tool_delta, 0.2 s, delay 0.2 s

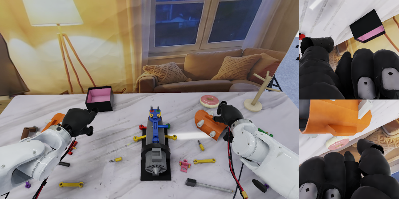R 283 589 498, -51 71 49, -70 0 -72, 21, tips -53 -115 189, -43 -144 198, -50 -116 104, -25 -109 113, -14 -106 108. L -237 538 424, 30 85 43, -6 -43 90, 27, tips -20 119 208, -8 144 207, -23 116 122, -2 109 119, 11 106 111. Camera 703, -1 70 71, 100 2 0

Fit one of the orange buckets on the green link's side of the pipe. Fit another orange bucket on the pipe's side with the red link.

R512485511502500502503t501499500i500500500r500500500 L543506493492499469503t501501500i500499499
